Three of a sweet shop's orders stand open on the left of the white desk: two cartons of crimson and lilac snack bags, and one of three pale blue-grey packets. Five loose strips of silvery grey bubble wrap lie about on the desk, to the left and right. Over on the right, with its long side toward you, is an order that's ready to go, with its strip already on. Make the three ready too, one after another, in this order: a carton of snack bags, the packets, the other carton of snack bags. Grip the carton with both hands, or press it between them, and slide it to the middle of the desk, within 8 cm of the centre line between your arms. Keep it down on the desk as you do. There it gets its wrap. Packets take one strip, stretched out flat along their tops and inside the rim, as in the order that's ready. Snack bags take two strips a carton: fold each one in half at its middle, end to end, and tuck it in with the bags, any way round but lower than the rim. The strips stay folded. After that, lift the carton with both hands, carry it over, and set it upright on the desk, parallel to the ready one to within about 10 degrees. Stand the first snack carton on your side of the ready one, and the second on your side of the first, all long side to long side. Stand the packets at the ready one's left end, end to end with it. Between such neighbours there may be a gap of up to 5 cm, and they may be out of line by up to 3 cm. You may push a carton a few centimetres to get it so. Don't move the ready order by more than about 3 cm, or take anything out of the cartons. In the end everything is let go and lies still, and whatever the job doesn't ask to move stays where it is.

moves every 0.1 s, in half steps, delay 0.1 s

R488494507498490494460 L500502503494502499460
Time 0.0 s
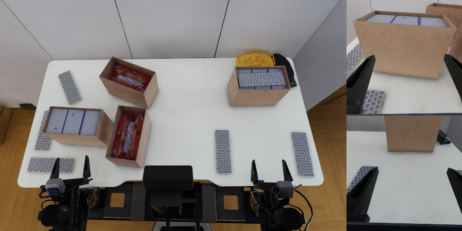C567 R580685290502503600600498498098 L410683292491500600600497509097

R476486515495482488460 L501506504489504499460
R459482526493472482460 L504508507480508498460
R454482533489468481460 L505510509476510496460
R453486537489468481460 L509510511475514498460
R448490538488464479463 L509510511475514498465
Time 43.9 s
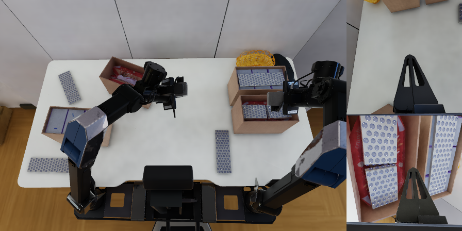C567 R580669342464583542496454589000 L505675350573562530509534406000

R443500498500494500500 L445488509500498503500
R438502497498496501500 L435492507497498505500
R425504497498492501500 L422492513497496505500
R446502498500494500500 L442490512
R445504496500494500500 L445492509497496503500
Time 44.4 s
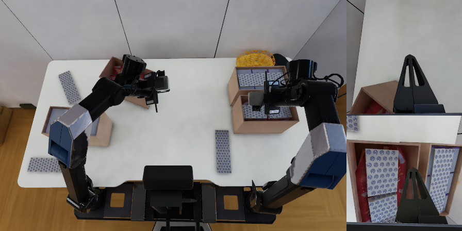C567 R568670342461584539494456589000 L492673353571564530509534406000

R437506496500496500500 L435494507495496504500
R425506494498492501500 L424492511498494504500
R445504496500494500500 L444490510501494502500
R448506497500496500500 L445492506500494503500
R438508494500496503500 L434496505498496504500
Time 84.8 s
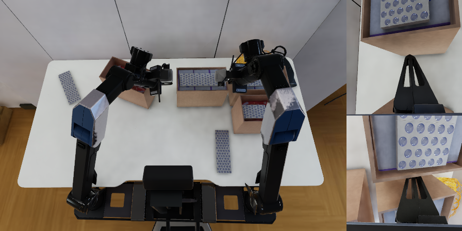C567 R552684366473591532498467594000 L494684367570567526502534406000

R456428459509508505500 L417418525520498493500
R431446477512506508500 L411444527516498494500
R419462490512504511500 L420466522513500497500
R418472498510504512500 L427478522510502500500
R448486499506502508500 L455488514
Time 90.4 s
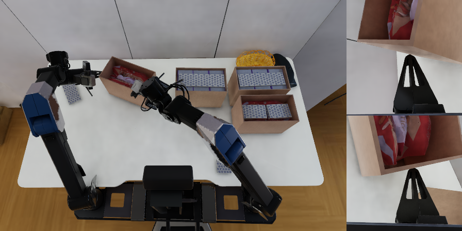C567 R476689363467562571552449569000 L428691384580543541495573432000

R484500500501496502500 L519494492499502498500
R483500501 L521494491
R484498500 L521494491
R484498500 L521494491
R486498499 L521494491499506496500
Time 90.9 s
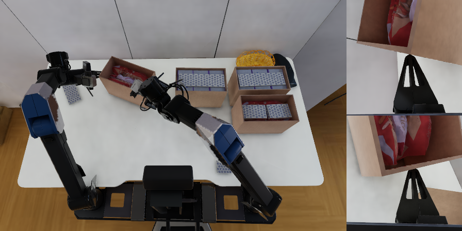C567 R476689364468562571552449568000 L428691384579544542495574433000

R486498499 L521494491499506496500
R486498499501496504500 L521494491
R486498499501496504500 L519494492
R486498499501496504500 L519494492
R486498499501496504500 L519494492
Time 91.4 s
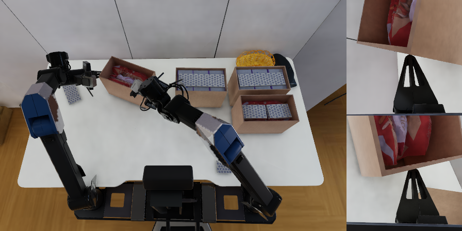C567 R476689364468562571552449568000 L428691384579544542495574433000

R486498499 L519494492
R484498500501496504500 L519494492
R486498499501496504500 L519494492
R486498499 L519494492
R486498499 L519494492
R486498499501496504500 L519494492
R487498485501496504500 L524492475
R490496469501496504500 L526492460497504497500
R495490447501492504500 L530492436497502497500
R495486429501488507500 L531490422499500496500
R490480444501488507500 L528490440
R491474445502486509500 L527490439500500497500
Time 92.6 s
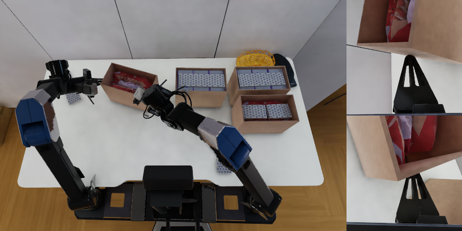C567 R479691356469564571550448569000 L430691373578544544497573432000

R494472443503486510500 L528492433502496499500
R492474447502486509500 L526490437
R493472448504484507500 L527490436500498497500
R495470447505482512500 L526494431500494497500
R494470453503484510500 L527492439
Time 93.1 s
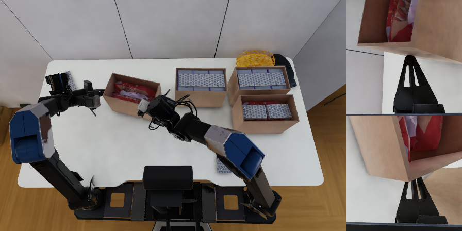C567 R483692346465565568546449573000 L433691361575545549501573431000

R499468454503482510500 L529490437503496497500
R502466452505480512500 L532492432503492497500
R500466459505484512500 L530490439
R504464461505482512500 L534490441504496499500
R507464458506480513500 L537492438503490497500
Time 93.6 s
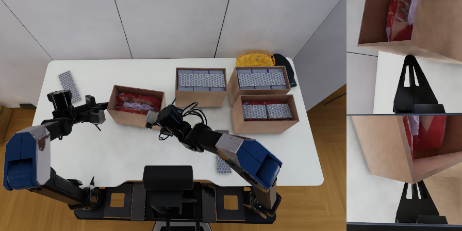C567 R488693336460566563538450577000 L437690347571545555507573432000

R506464466506484513500 L535490445504496499500
R513462469507484512500 L542490444504498499500
R520462468506480513500 L549490444504494499500
R515462474506484513500 L546488449506498498500
R523462478506486513500 L553488451506500498500
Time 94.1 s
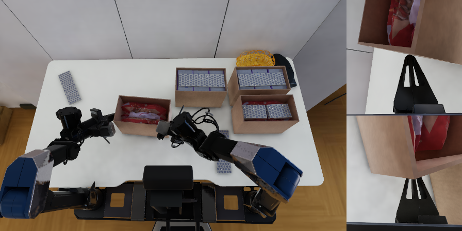C567 R496693328453567558529450582000 L444691335563546563514573433000

R531464477506482513500 L560486453506494498500
R524462482507486512500 L555486457507500496500
R530462486507488512500 L561484460506504495500
R536462483506486513500 L567484465505498496500
R529464489506490513500 L563482469506502495500
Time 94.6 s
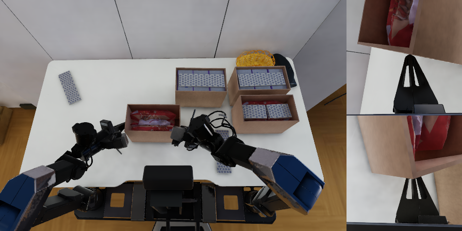C567 R507693323448567552522451584000 L455691326557546569520573435000

R535464489507492512500 L567482471506506495500
R535466486507490512500 L568480475506502495500
R528466490509492511500 L561478480506504495500
R522466492509494511500 L555478488506506492500
R516468492507494512500 L549478493505504491500
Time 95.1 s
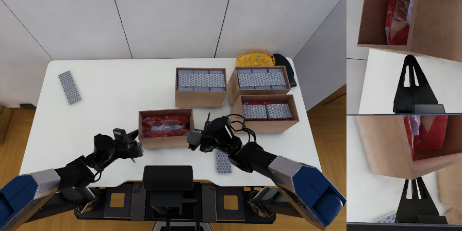C567 R518693320445567551519451585000 L466691319555546570521574436000

R506470495506494511500 L540478498505504493500
R504474499506496508500 L515482503503502495500
R503478500505496506500 L498484507503500495500
R506484501504498505500 L489488509
R505488503 L488490510503496497500
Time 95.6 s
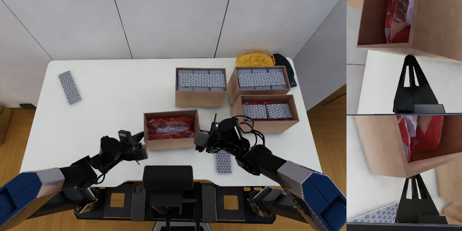C567 R522691318444565551519451585000 L470691317557546568520573434000

R510490502 L486490511504494499500
R514492501 L481492511504494499500
R518494500 L476492512504494499500
R518496500 L475492510504494499500
R514496501 L481492511502494499500
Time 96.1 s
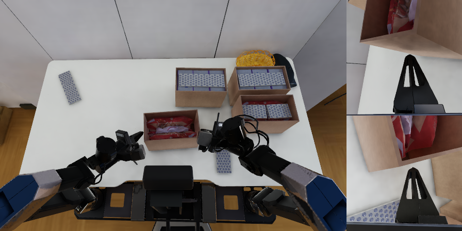C567 R524690319442563551519450584000 L468690317558544568521573435000

R507496499 L486494511
R504496499 L491494510
R502496499 L493492511504496499500
L493492511504496499500
L493490511504496499500
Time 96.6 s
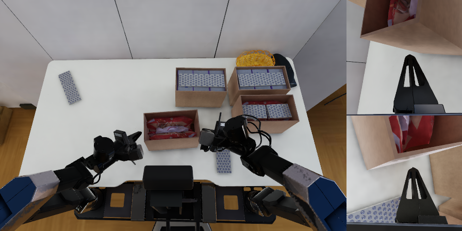C567 R525689319442563552520449584000 L467690317558545568521573435000

L496494508
L497496505
L498498504
hold
hold
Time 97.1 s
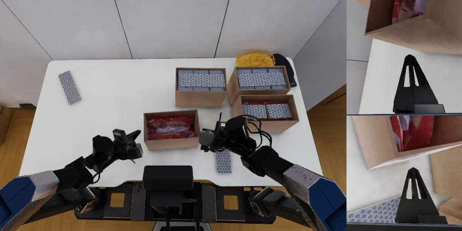C567 R526689319442563552520449584000 L466689318557544570522574436000

hold
R505504496497508503540 L483502514496488495540
R511506491495514504540 L468504527494478492540
R514508486494522502540 L451506541490470491540
R513506481494526505540 L442508546488466489540
R511506478492524506537 L437512550488462489536
R511508478492524506523 L439512548488462489521
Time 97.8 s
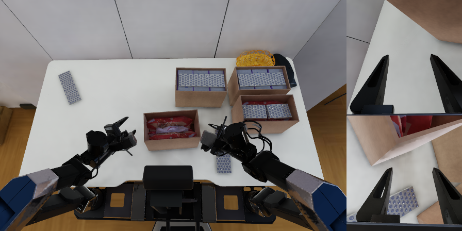C567 R529691317450565557536455582065 L456690326544544578541568439066

R504502486498514504508 L462508532492478494507
R506506485498514504500 L462506532494478492500
R512508483495522507500 L449508539491470489500
R506506485495514504500 L462508529494478492500
R504504486495512504500 L460508530494478492500
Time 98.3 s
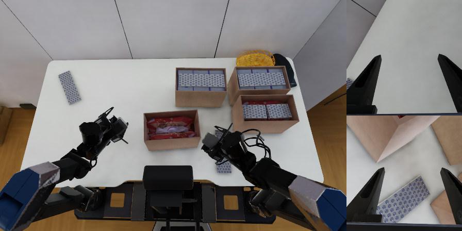C567 R532693313458565563552461576080 L444691335529546584560560447080

R511508485494522508500 L448510538490472488500
R507506486497516505500 L459508532492478491500
R507508484497514503500 L457508530492476491500
R511510485495520507500 L448512535493472488500
R508510485495514504500 L457510530494478492500
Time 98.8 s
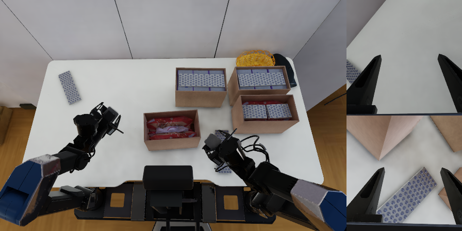C567 R534694311465566566566467568080 L434692342516549586575551457080

R508508485495514504500 L455512530492478491500
R513508484495520507500 L444510536493472488500
R510508487497514505500 L453510528494476489500
R508510485497514505500 L453512528494476489500
R513510484495522507500 L444514533493472488500
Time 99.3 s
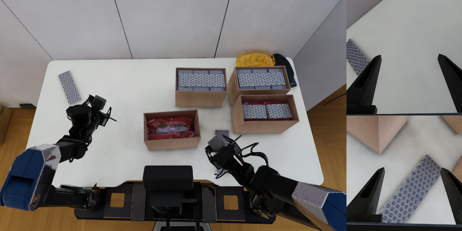C567 R537696308471567568577474558080 L423694350503552585586542472080

R508510485497514503500 L453512528492478491500
R508510485497514503500 L453514528494478489500
R513510484495520507500 L444512533494472487500
R510510487495514504500 L452514527494478489500
R510510487498514504500 L451514528494478489500
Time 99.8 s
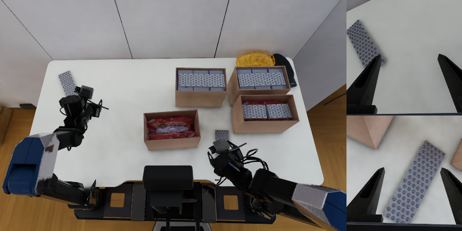C567 R540698305480569570587480545080 L410696357490556582594532490080

R513512484498522507500 L442516530496472485500
R510512484497514503500 L452514527497476490500
R508512485497514503500 L451516525494476489500
R513514484496520508500 L442516530494472484500
R507512486498514504500 L451512525497478490500
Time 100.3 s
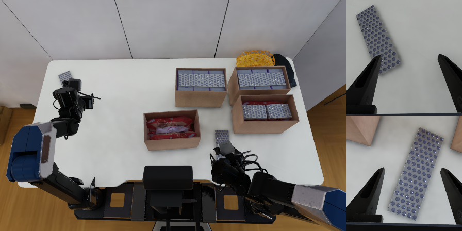C567 R543700301487569571595488530080 L398699363480560577597521509080

R508512488497514503500 L455516521497480490500
R510512487497516505500 L457516520497478487500
R508512488498514504500 L455516521497478487500
R505510491500514503500 L463516518495480488500
R505510491498512501500 L470514514497482490500
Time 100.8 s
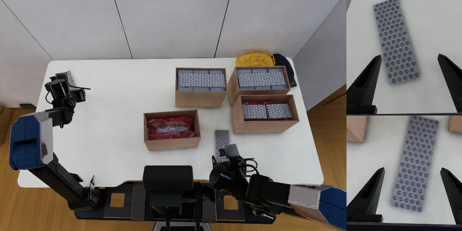C567 R546703298494570571599495514080 L387702369471564571595511529080

R504510492498510501500 L476512512498484491500
R502506496500508503500 L482510510498488491500
R500504497500506500500 L485510507496490493500
R500504497 L491508505499494496500
R500504497501508502500 L493510504498490494500
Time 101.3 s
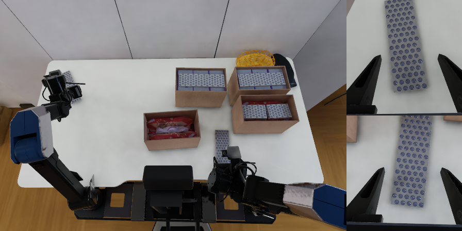C567 R547704297497571570600497507080 L382703371469567568593506537080

R502506499501512504500 L493512504497486490500
R500508497500512503500 L491514505495484488500
R499506498500510503500 L491512505497486490500
R499504498 L494508502499494496500
L498504501
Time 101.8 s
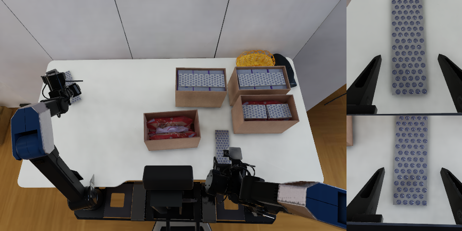C567 R548706296501571570600501498080 L380705372467570563588500547080

hold
hold
hold
hold
hold
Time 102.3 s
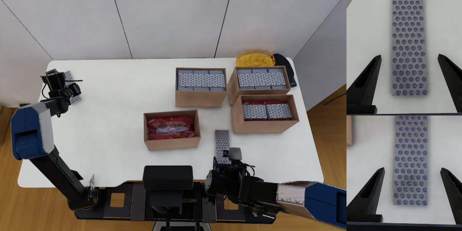C567 R548706296501571570600500498080 L380705372466570563588499547080

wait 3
R498514501 L500514500
R500524503 L500524500
R501528502 L500530497
R504524502 L501524494
R501520502 L499518496
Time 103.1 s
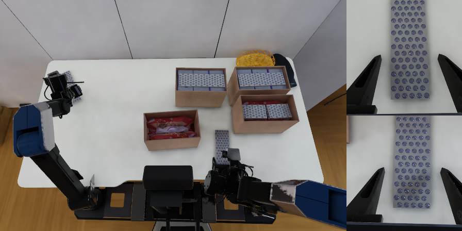C567 R547710296501571571600501498080 L380710372466570563588499547080

R501514502 L499512498
R501514502 L499514498
R503516500 L499514498
R503518500 L499516498
R503514500 L499512498
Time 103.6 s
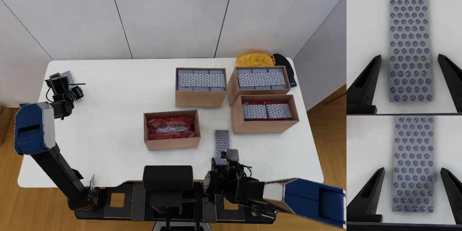C567 R547713297501571571600501498080 L380712372466570563588499547080

R502508499 L499506498
R502504499 L500504497
R502504499 L499504496
R502504499 L500504497
R502504499 L500504497
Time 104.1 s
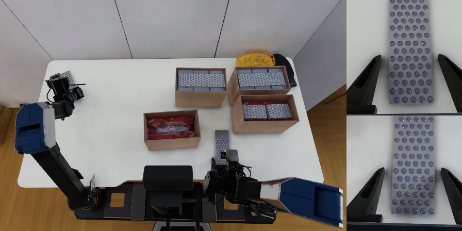C567 R547713297501570571600500498080 L380713372466569564588499547080

R502504499 L500504497
R502504499 L499504498
R502504499
R502504499
R502504499
R502504499
R502504499
R502504499
R502504499
R502504499499500498467 L500502497497500500467
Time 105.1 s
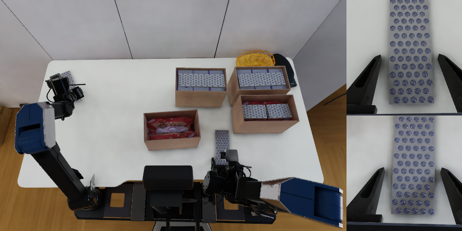C567 R547713297501570571600500499080 L380713372466569564588499548080

R502504499499502498467 L500502497497500500467
R503504497499500498480 L506502501499502498480
R500502497497500500493 L506502501500500500492
R500502497497500500493 L506502501500500500492
R499502498497500500493 L506502501499500498492
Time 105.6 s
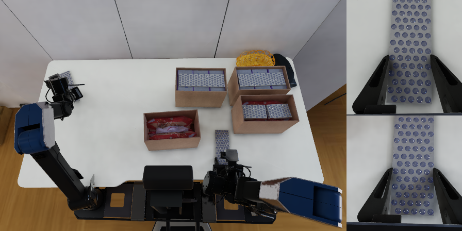C567 R547713297501570572600500498055 L379713372465570563587500549056

R499482498 L503470500
R499460498 L503438500
R500434500501498502490 L501418502504510502490
R494414505504496507490 L499408508511518504490
R491422510502484509490 L504418505511526504490
